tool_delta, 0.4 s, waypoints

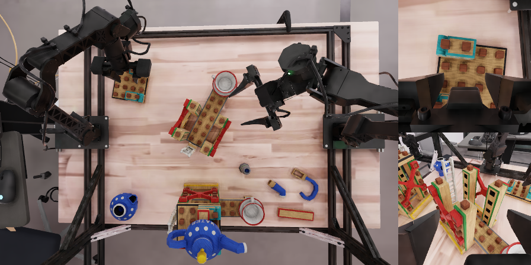R 77 615 65, -83 42 -36, -39 1 92, 79. L -294 771 184, -6 91 -41, -100 -4 6, 56. Camera 850, -5 100 0, 100 5 0

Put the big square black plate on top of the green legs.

R500500500500500500501 L495514502498510513501
